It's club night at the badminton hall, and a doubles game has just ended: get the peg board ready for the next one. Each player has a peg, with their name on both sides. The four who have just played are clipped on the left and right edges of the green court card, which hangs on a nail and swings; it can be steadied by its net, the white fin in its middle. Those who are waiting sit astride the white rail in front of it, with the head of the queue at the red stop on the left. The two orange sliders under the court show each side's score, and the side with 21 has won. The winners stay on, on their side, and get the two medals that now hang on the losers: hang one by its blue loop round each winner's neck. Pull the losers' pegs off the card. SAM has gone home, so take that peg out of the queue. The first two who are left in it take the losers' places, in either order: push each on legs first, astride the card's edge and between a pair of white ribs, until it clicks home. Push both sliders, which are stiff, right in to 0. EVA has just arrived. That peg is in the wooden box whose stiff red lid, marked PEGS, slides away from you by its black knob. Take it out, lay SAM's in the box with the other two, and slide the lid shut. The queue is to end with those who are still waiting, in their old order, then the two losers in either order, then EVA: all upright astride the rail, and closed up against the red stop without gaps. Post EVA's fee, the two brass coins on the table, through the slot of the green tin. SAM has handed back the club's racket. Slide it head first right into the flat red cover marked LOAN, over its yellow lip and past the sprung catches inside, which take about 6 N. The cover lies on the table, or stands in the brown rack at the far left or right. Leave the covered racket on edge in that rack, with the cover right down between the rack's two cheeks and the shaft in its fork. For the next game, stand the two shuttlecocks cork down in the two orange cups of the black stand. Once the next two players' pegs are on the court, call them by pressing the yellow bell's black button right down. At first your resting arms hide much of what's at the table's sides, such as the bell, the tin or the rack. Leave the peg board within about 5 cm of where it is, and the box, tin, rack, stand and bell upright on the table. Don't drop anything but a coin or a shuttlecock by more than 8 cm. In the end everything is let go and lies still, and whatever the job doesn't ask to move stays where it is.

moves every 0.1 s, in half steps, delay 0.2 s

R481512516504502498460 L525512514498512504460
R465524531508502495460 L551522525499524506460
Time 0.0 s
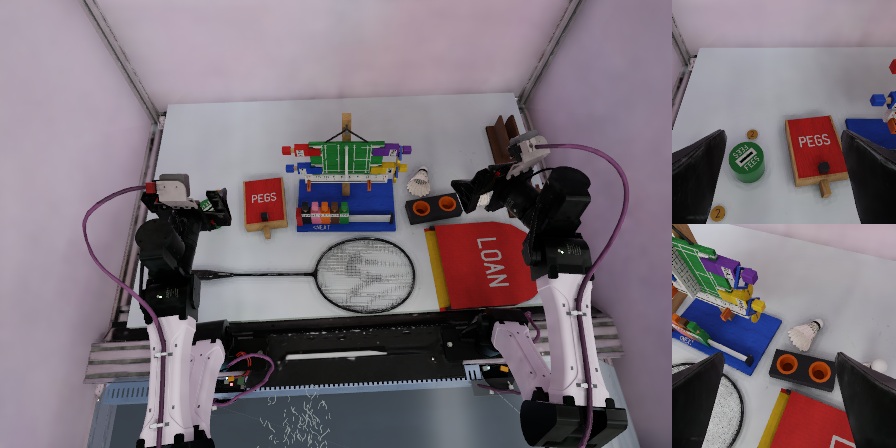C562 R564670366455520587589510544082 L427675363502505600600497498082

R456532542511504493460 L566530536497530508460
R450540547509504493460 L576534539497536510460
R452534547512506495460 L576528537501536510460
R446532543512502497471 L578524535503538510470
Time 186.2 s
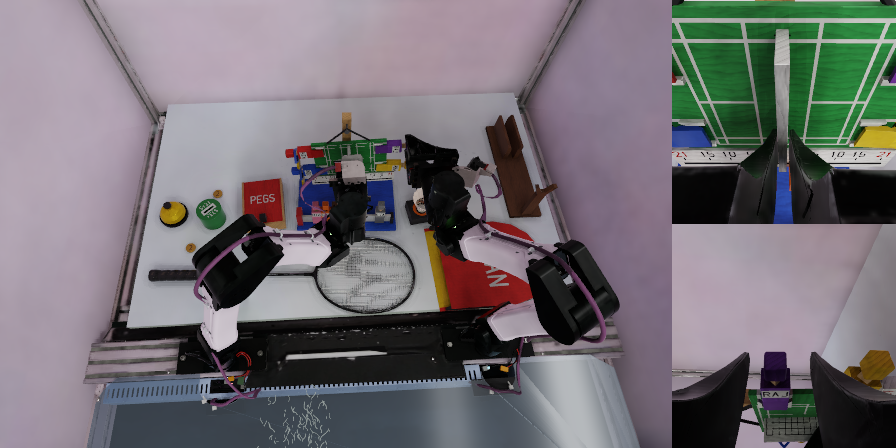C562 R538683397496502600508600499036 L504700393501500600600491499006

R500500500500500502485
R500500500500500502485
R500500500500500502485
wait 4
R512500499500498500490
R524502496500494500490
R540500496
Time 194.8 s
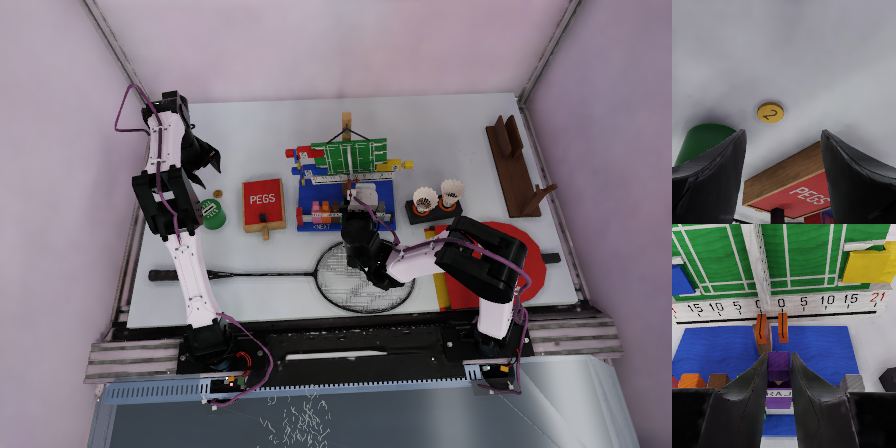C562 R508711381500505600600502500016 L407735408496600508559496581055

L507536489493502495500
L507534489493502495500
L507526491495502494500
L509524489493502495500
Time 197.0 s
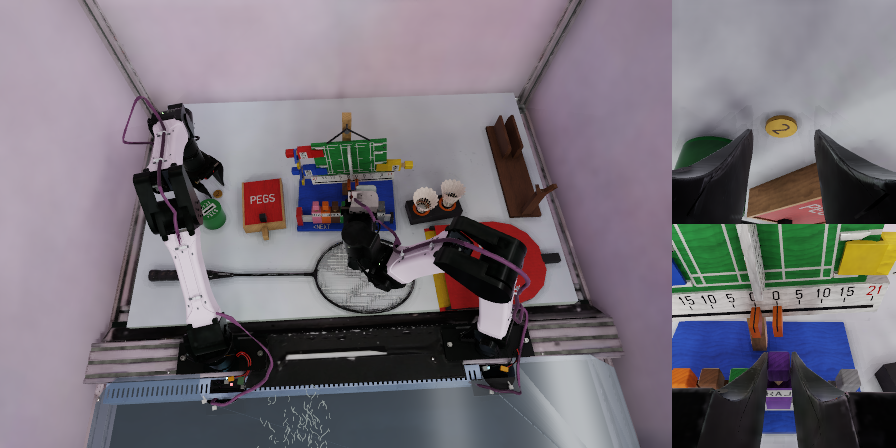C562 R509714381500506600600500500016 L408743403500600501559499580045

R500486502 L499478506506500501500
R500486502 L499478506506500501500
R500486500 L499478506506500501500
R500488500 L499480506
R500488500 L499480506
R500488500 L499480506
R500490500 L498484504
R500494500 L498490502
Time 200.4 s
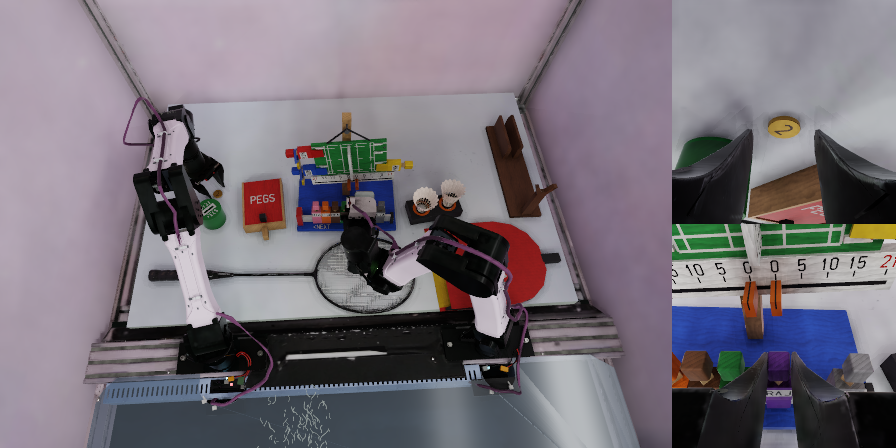C562 R509720381501506600600498499016 L408743403500600500559499580045

R486508497 L500524496
R486508497 L500518496
R486508497 L500518496
R488508499 L500518496
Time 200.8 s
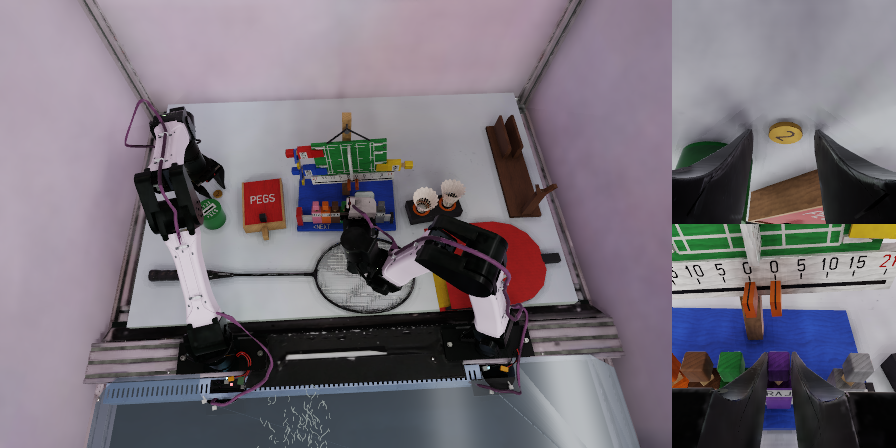C562 R509720381503505600600498497016 L409745403501600499559500580045

R488508499 L500518496
R490508497496494498490 L500516496
R490508497496494498490 L502516496
R490508497496494498490 L502516496
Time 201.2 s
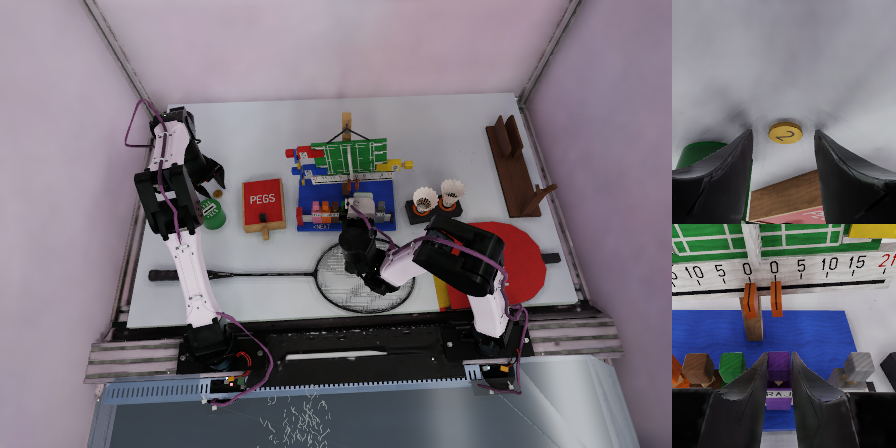C562 R509720381503505600600498497016 L409745403501600499560501580045

R496508496 L500516496
R502506498 L498516496
R504506498 L498516496
R504506498 L498516496
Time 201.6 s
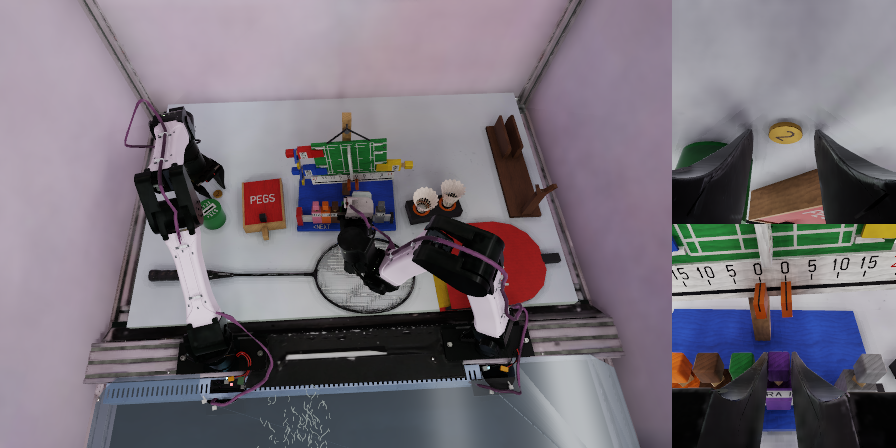C562 R507721382501506600600500499016 L409745403501600499559500580045

R504506498 L500516496
R504506498 L498516496
R504506498 L498516496
R504506498 L498516496
R504506498 L500516496
R504506498 L500516496
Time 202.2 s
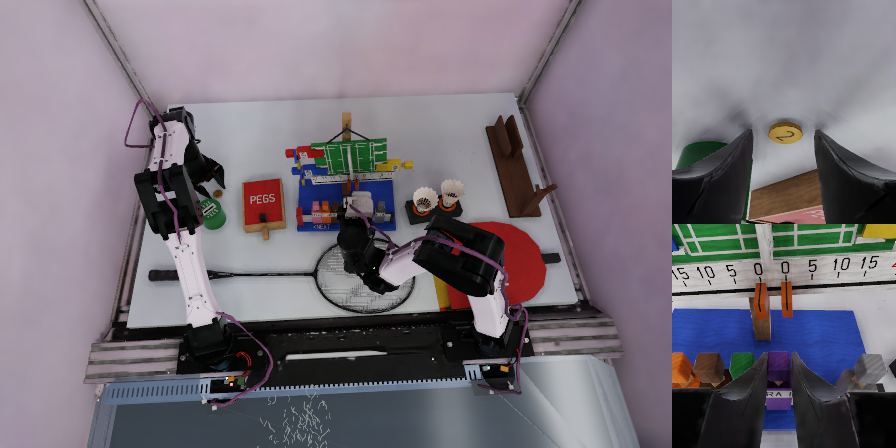C562 R507721382501506600600500499016 L409745403501600499559500580045

R504506498500500496514 L498516496498500500468
R504504498500500498508 L498516496498500500468
R504504498500500498507 L497516494496500502476
R504494502 L497514490494500505489
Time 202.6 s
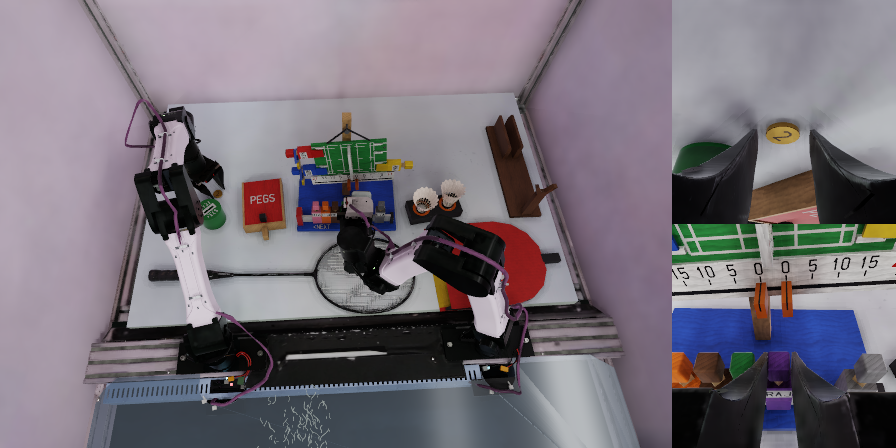C562 R507722381500508600600497501025 L409745404503600500559498580025

R506494501 L495514490494500505489
R506494501504504504500 L495514490494500505489
R506494501504504504500 L493514491494500505490
R504494502 L493514491494500503490
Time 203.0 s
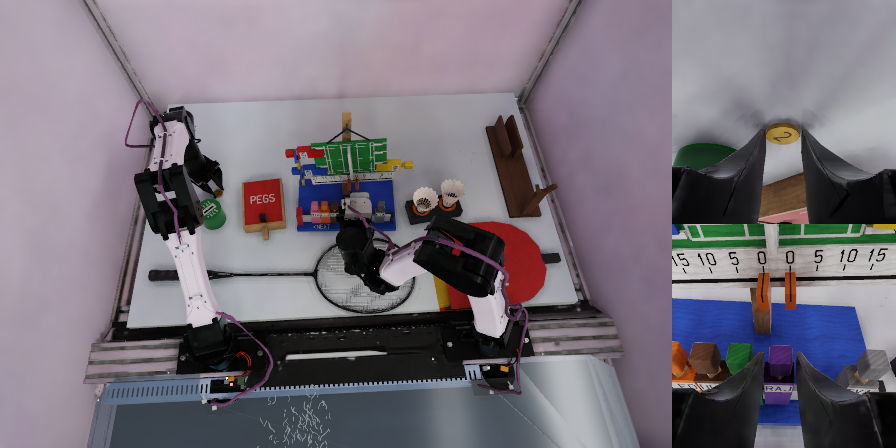C562 R507722381499508600600497501023 L409745404503600500559498580025

R502492502 L493514491494500505490
R506486477500506502500 L493514491494500505490
R510480451500508500500 L495514490494500505490
R498482432490506497500 L495486490494500503490
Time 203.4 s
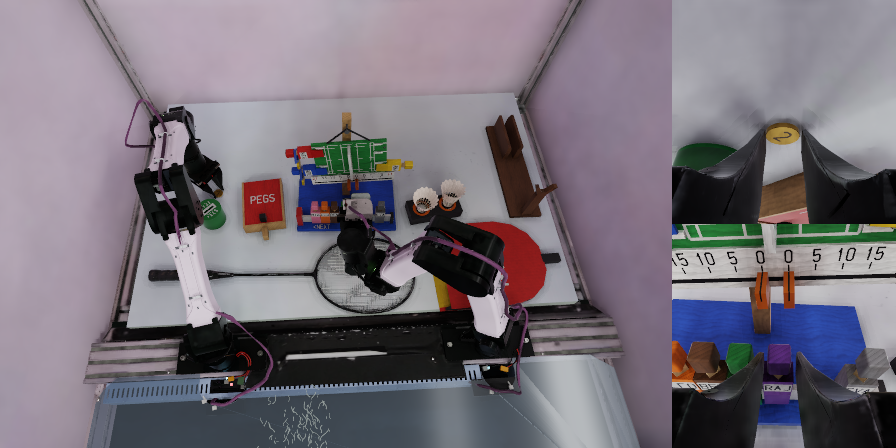C562 R507722381499507600600497501023 L409745404503600500559498580025

R487484425479502494500 L495458490
R468468461476504502500 L491434493503500512490
R451450494477508508500 L488410497512502523490
R463452513485512511500 L490410501514502523490
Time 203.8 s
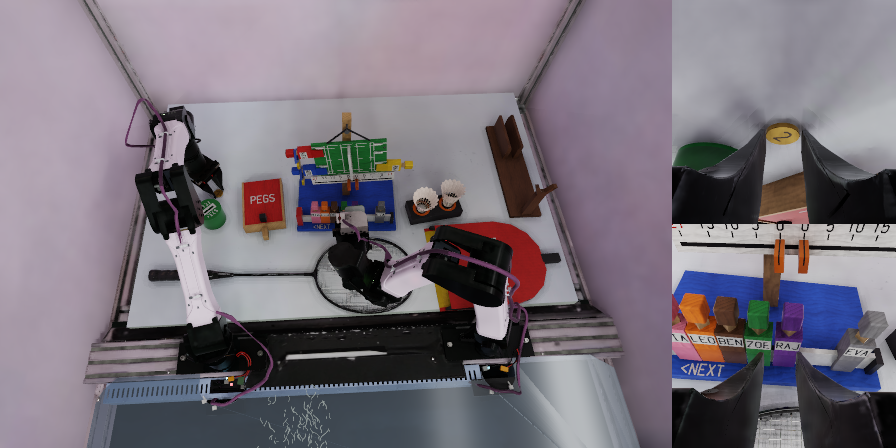C562 R502722369496516599600493505023 L409745403502600497560501580025

R462456520487508511500 L487406511524502526490
R462464526487506513500 L488404527534502525490
R443452535488504517500 L487406535541502526490
R445456533490504519500 L486410541540500524490
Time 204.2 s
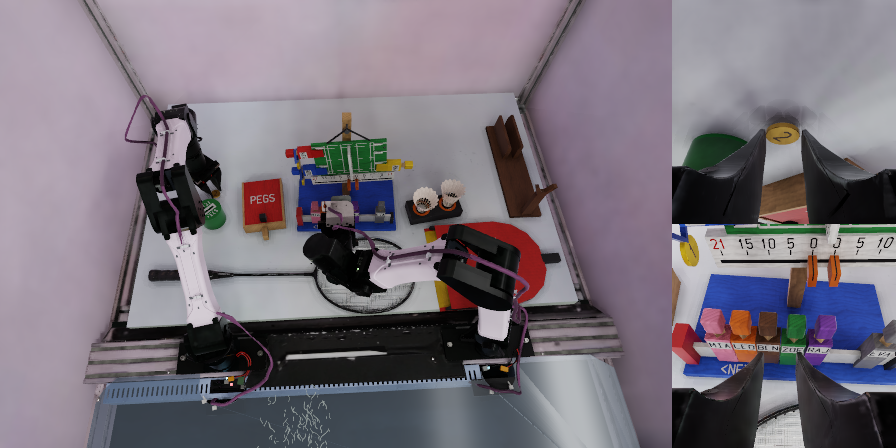C562 R493716371497522597600498503023 L408742401493600498561506579025

R450468543489506515500 L486404543547502530490
R455480554491506513500 L487398535549502536490
R463482552493508511500 L490402527545502532490
R480496542495506507500 L491388531554502537490
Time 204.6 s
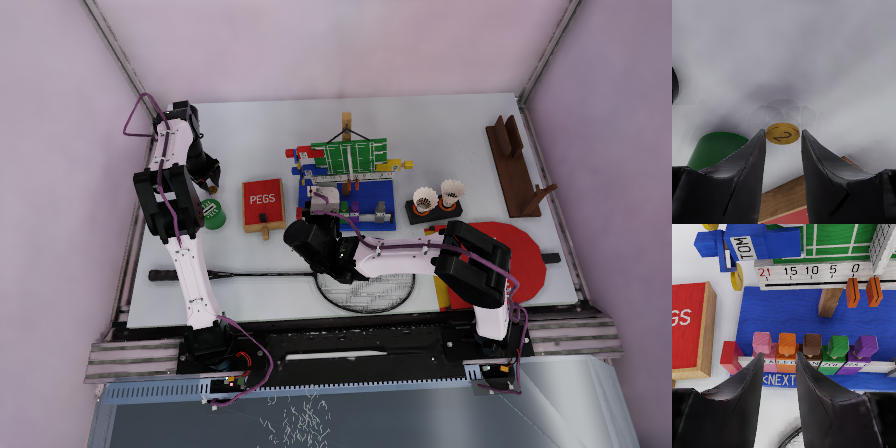C562 R484712375495526596600504504023 L407740402484599507562505578025

R497510528494506501500 L487382533560502541490
R502508522496506500500 L487386513563504546490
R502500522498506504500 L489380509565504550490
R504484522501506508500 L489378509569504550490
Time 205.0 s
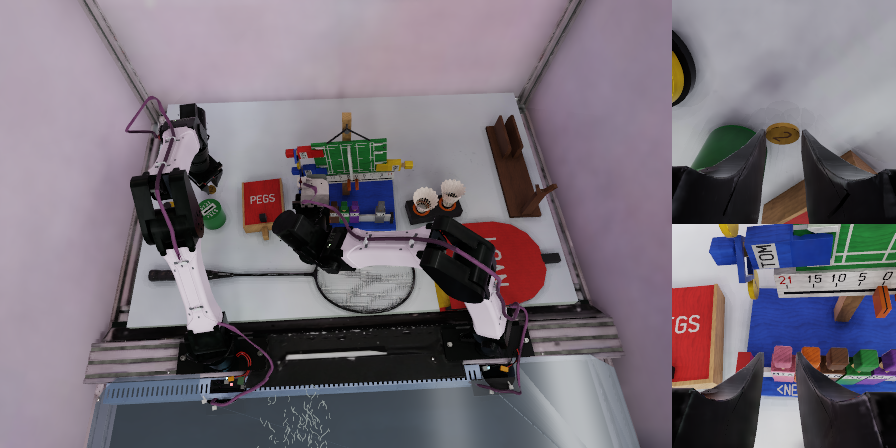C562 R481716378496530595600502503023 L407734399468592522565504576025

R504472522503508510500 L487378511569504550490
R504472522503508510500 L487384507569502550490
R504472522503508510500 L488388503569502548490
R504474520503506510500 L490394499569502548490
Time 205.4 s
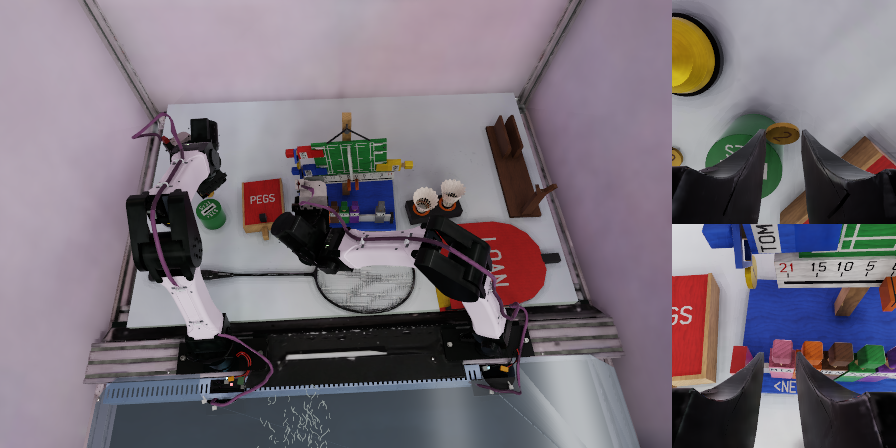C562 R481717378497530595600502503023 L408728394452578540568504573025

R503482512503504506500 L491394495571500546490
R502488504 L495400490570500544490
R500490500 L501406486568500540490
R500490498 L501422492559500531490
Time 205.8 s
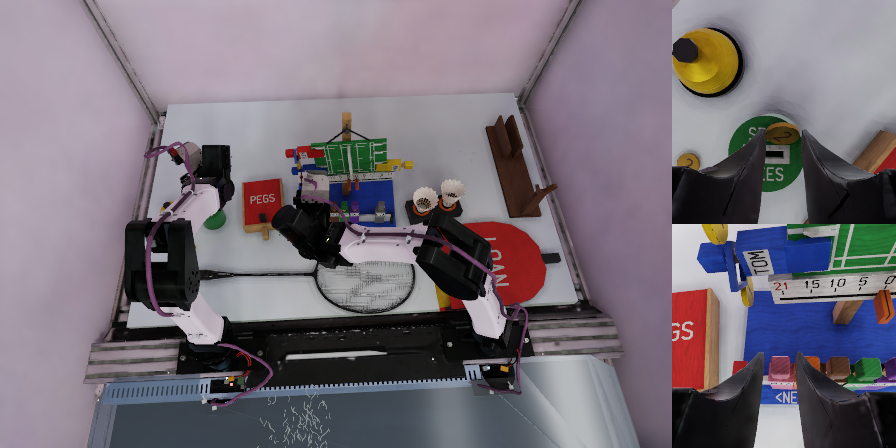C562 R482715380498530595600505501023 L409725387441559556571505570025

R500490498 L498434500548500522490
R500490498 L495442507541498514490
R500490498 L497446506535498511490
R500490498 L501446508533498507490
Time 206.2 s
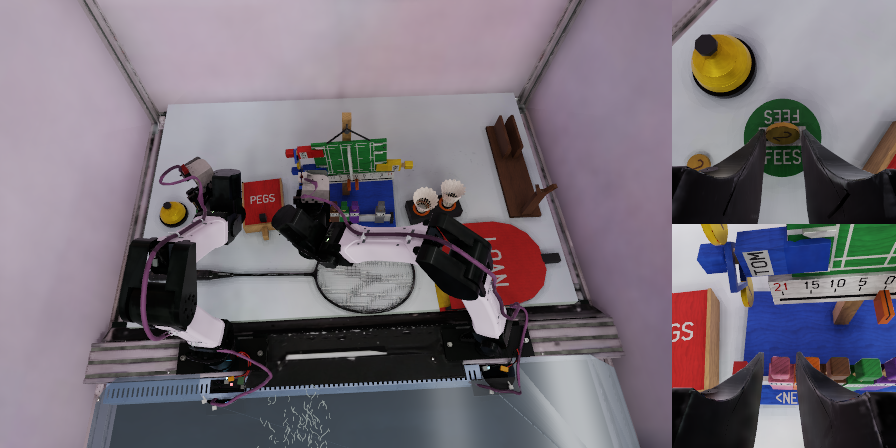C562 R482715380498530595600505501023 L409726383437546563573506569025

R500490498 L501448512528498503490
R500492498 L499456510524498502490
R500492498 L499462510522496500490
R500492500 L499470508520496500490
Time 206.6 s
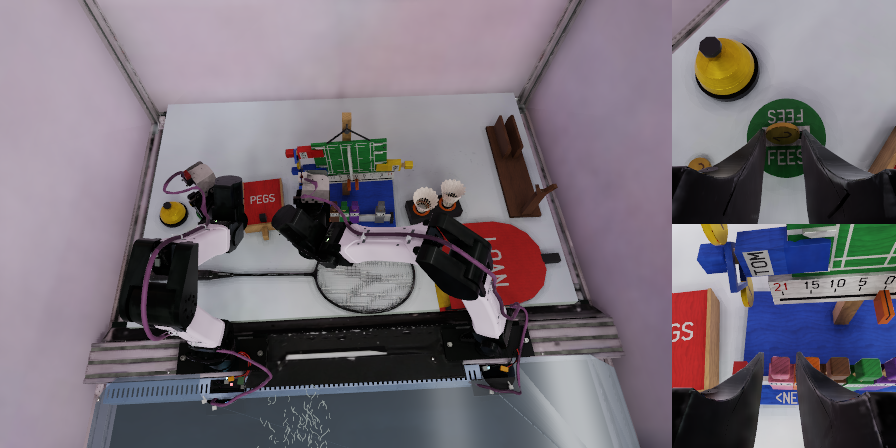C562 R482715380498530595600505501023 L409726383437543565573505568025

R500492500 L499474508518496500490
R500496500 L499476506516498501490
L501474506516498501490
L500474504514498501490
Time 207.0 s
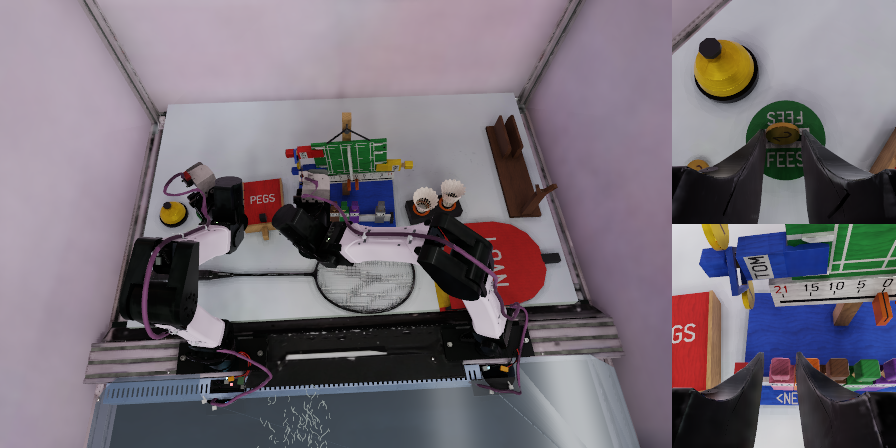C562 R482714380498530596600505501023 L409726383436541565572504569025

L500474504514498501490
L500474504514498501490
L500474504512500501490
L500472504512500499490
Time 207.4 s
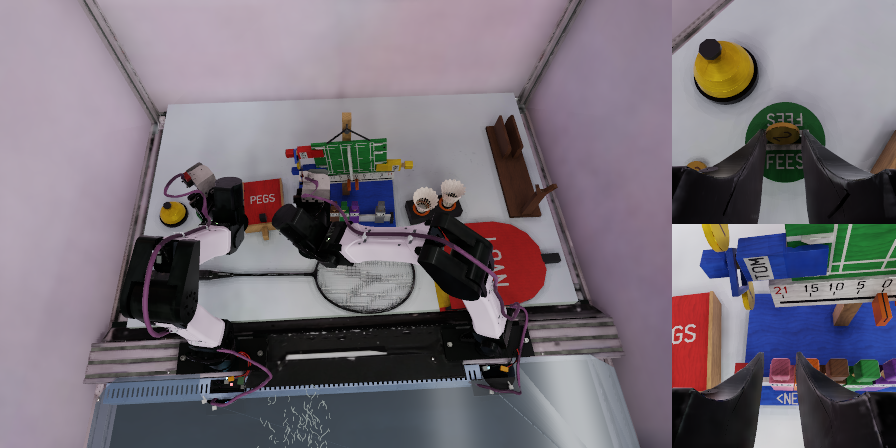C562 R482714380498529596600505501023 L409727383436541565572504569025

L502472504512500499490
L502474504512500499490
L502474504510500499490
L501478506508498499490
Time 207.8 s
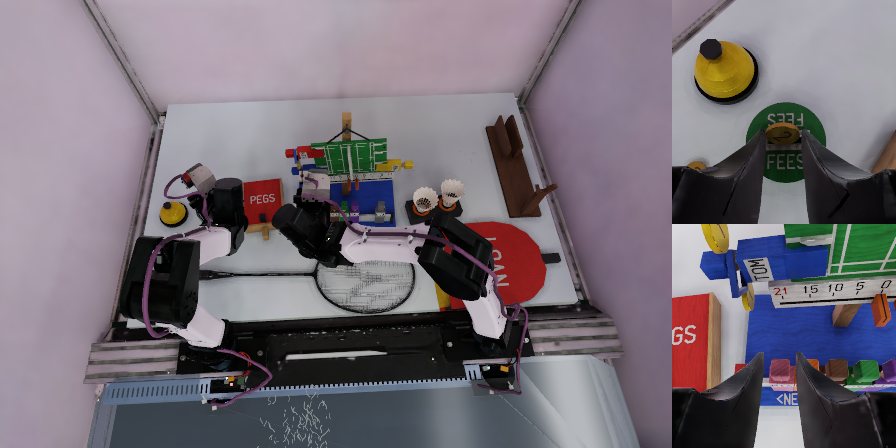C562 R482714381498529596600506500023 L409726383436539566572502569025

L499486506
L498494504
L501496506
L501496506
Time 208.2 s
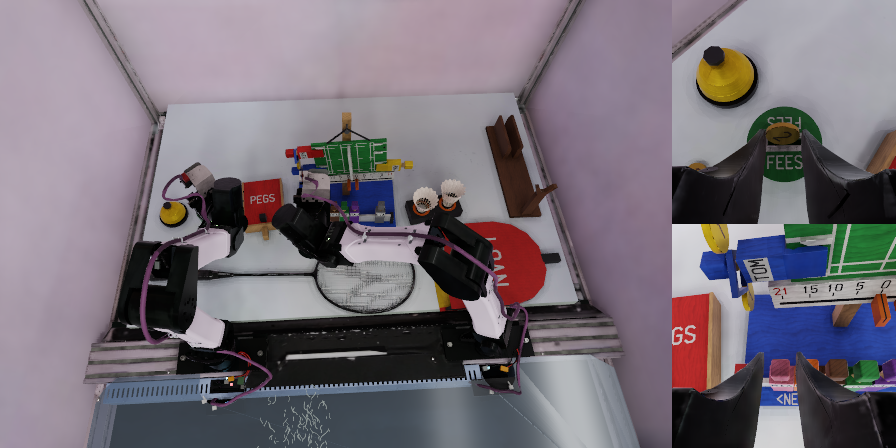C562 R482714381498529596600506500023 L409724383435538566572501570025

L501496506
L501496506
L501496506
L501496506
L500498504
hold
L500506498
L500506498
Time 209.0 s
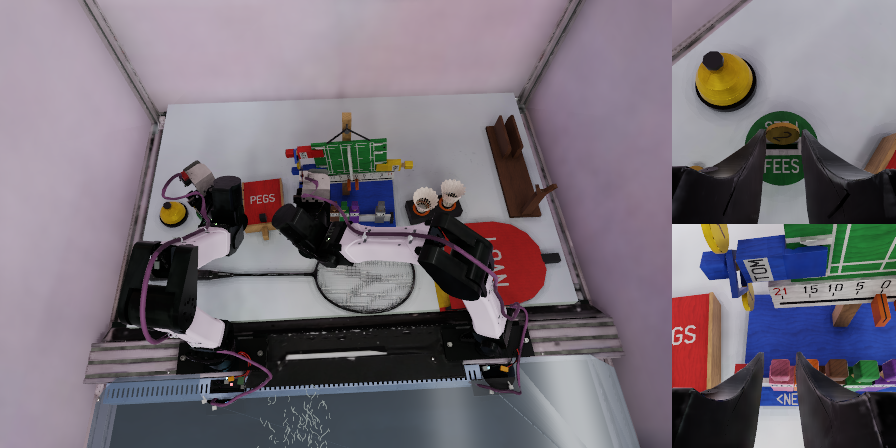C562 R482714381498529596600506500023 L409723384435537567572500570025

R498502502 L500512498
R494502503 L500516496496500500490
R494502503 L502522496494500501490
R496504500 L501526494492500501490
R500510500 L502524496492500501490
R502512498 L502522496494500501490
